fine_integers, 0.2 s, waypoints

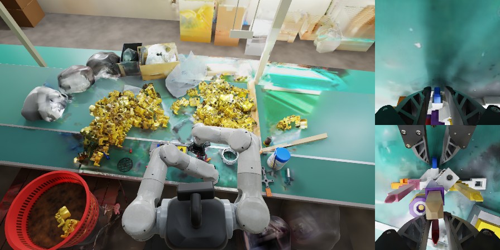R 457 -62 85, -3 0 -100, -21 98 1, 18. L 377 -80 18, 49 10 -87, -20 98 0, 19. Camera -119 31 1310, 54 -2 -84, -5 -100 -1
45696,-6247,8525,3259,-30990,-55,1771,37717,-7983,1825,-2683,26079,703,1888

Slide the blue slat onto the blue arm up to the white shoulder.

45828,-6237,8547,3348,-30939,-71,1751,37727,-7956,1774,-2708,26157,764,1881
